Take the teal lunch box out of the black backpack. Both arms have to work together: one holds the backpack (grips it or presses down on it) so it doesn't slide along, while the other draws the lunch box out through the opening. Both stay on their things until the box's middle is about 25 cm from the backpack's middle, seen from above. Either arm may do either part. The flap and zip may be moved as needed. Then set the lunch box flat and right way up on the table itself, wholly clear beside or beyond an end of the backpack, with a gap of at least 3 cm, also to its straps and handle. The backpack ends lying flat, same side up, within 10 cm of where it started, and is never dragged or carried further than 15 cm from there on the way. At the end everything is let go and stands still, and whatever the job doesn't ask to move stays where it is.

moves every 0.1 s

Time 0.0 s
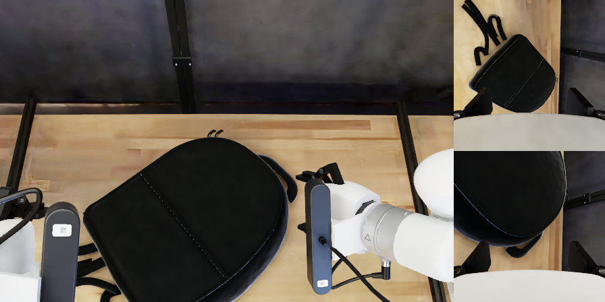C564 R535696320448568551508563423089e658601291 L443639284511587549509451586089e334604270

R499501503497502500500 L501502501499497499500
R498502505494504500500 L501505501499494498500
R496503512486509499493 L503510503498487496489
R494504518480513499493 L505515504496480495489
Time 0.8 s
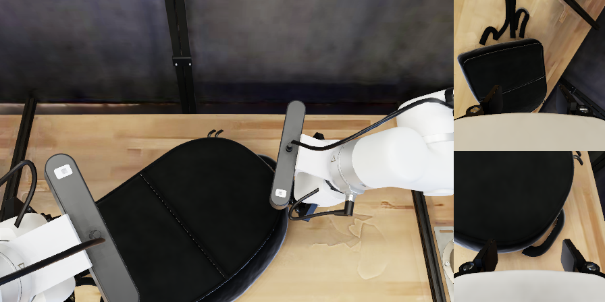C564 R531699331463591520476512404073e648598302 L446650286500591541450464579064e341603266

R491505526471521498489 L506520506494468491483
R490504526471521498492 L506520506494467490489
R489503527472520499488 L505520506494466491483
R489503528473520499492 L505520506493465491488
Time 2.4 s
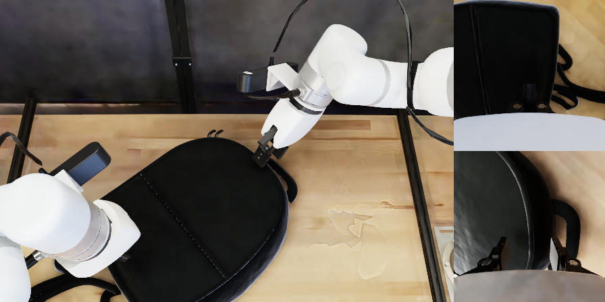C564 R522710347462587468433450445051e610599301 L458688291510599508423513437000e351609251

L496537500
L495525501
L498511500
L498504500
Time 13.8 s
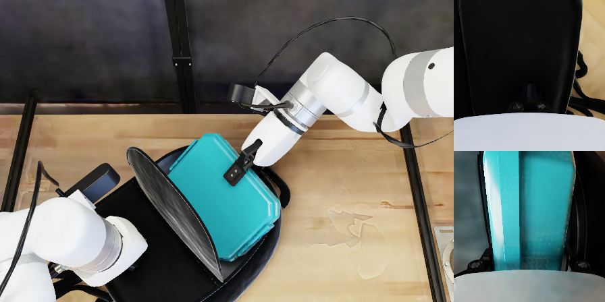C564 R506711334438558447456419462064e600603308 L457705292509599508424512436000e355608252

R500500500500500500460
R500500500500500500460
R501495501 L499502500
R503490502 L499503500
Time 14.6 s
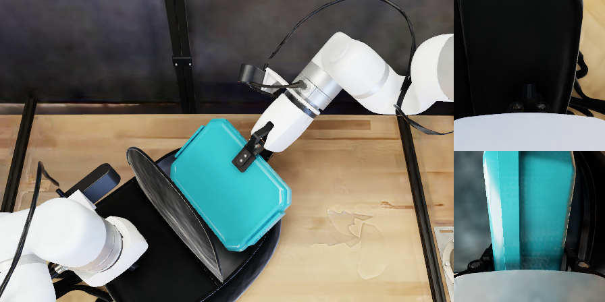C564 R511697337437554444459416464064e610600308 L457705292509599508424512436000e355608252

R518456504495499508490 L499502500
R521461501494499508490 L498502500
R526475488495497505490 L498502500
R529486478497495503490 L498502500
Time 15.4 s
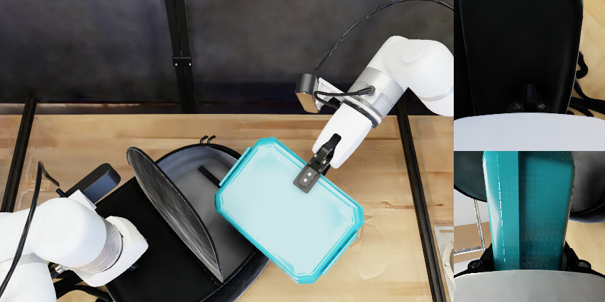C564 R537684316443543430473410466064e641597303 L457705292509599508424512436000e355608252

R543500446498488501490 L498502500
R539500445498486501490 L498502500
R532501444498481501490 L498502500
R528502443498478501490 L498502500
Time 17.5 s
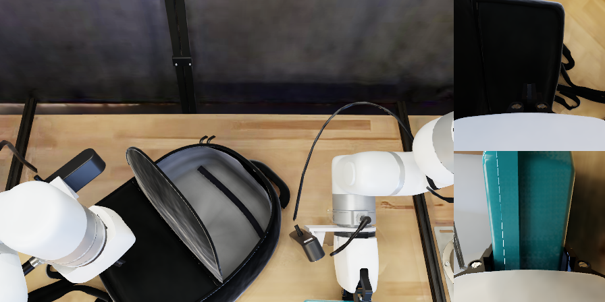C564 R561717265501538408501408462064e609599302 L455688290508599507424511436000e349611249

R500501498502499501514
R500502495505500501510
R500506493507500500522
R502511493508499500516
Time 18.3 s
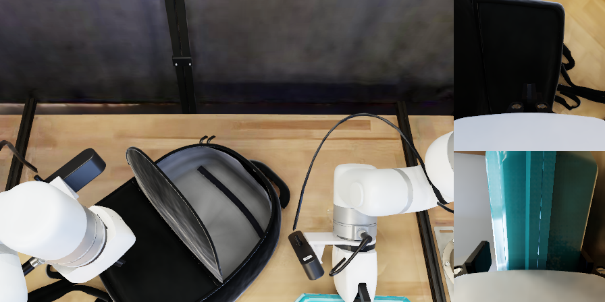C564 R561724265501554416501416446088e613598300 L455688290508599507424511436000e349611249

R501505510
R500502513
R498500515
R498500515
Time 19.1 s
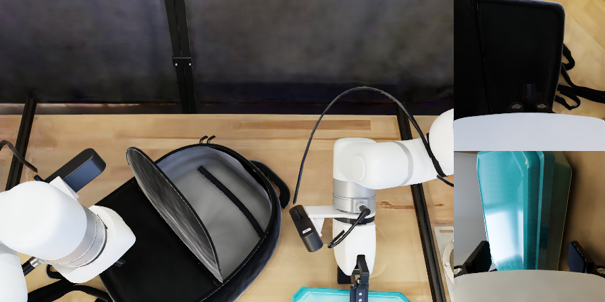C564 R562721279503559419500419441088e618597303 L455688290508599507424511436000e349611249

R496463514507500503500
R497460512508501502500
R497469508506500503500
R497479504503499503500
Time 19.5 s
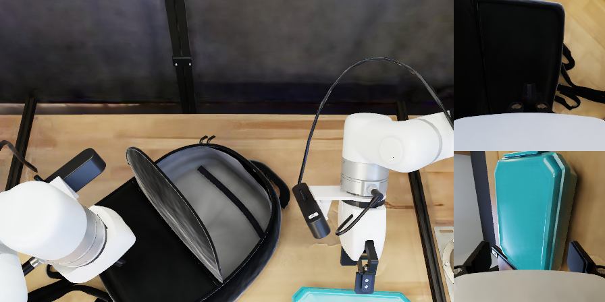C564 R561708283501566425501425434088e638596304 L455688290508599507424511436000e349611249

R499491501
R498497501
hold
hold
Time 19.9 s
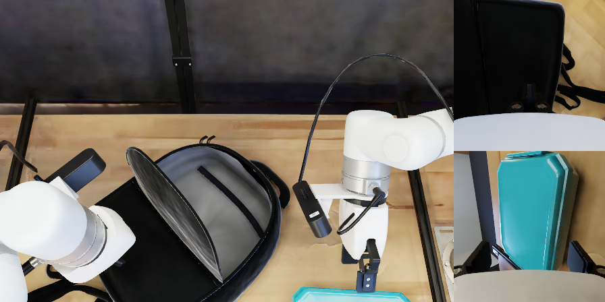C564 R561706283501567426502426433088e640596304 L455688290508599507424511436000e349611249

hold
hold
hold
hold
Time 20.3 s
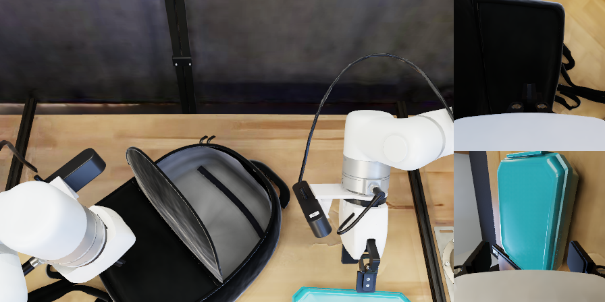C564 R561706283501567426502426433088e640596304 L455688290508599507424511436000e349611249

hold
hold
hold
hold
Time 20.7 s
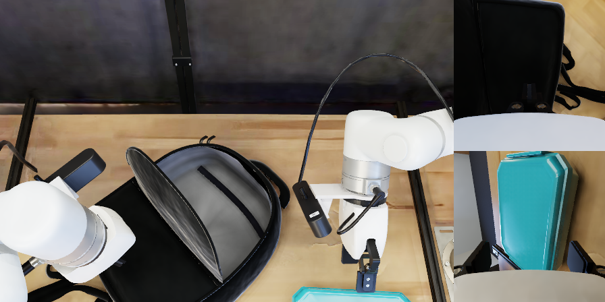C564 R561706283501567426502426433088e640596304 L455688290508599507424511436000e349611249

hold
hold
hold
hold
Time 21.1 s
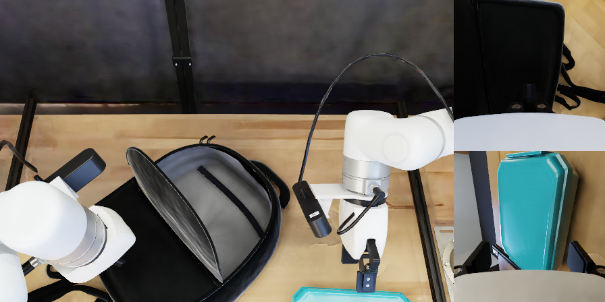C564 R561706283501567426502426433088e640596304 L455688290508599507424511436000e349611249

done
